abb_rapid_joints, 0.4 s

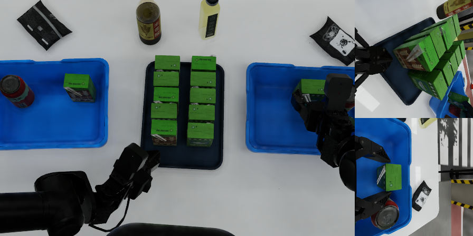R joints -9 -46 22 -95 -64 36 -26, 532 -339 87, 71 -1 -71, -2 -100 0, 70. L joints -48 45 -111 -98 67 -3 33, 374 51 20, 58 -43 -69, -59 -81 1, 0. Camera 134 -10 1176, 28 1 -96, 3 -100 0
T_ROB_R: MoveAbsJ [-9.2,-46.0,22.4,-94.6,-63.8,35.9,-26.3], vmax, fine, tool0;
T_ROB_R: g_MoveTo 70.3;
T_ROB_L: MoveAbsJ [-48.1,45.4,-110.7,-98.3,66.7,-3.4,33.4], vmax, fine, tool0;
T_ROB_L: g_MoveTo 0.0;

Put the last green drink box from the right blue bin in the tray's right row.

T_ROB_R: MoveAbsJ [-9.2,-45.9,22.4,-94.5,-63.7,35.9,-26.4], vmax, fine, tool0;
T_ROB_R: g_MoveTo 45.5;
T_ROB_L: MoveAbsJ [-48.0,45.4,-111.0,-97.9,67.1,-2.7,33.3], vmax, fine, tool0;
